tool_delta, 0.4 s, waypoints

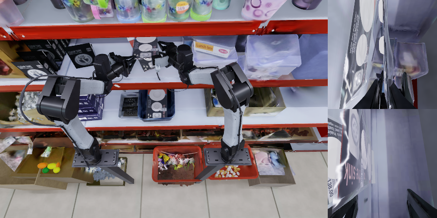R -29 610 693, -63 6 78, 2 -100 9, 60. L -166 634 651, 64 13 76, 0 -99 17, 13. Camera 1024, -2 87 49, 100 2 0

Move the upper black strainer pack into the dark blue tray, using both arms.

R495485500502498500501 L503503499500501501487
